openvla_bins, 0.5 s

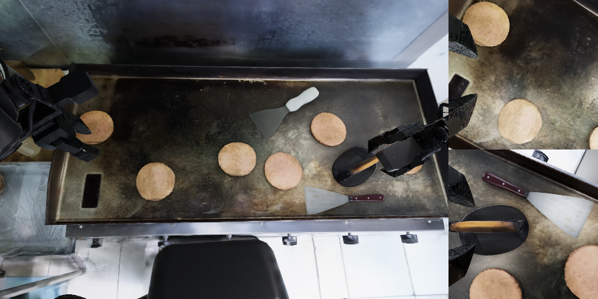R 423 29 730, -5 31 95, -46 -85 26, 52. L -327 -17 654, 10 22 97, 52 82 -24, 52. Camera 801, 5 -31 -95

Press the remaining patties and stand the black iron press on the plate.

128 127 123 128 128 128 140 128 128 128 128 128 128 140
